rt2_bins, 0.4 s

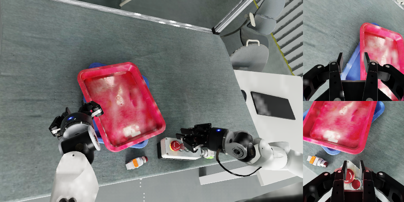R 303 39 131, 42 35 -84, 57 -82 -6, 31. L 393 394 136, 72 -11 -69, 29 -85 44, 45. Camera 127 503 748, 39 -47 -79, -17 -88 44

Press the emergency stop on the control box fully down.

0 115 128 127 117 129 135 163 129 135 132 128 128 128 122
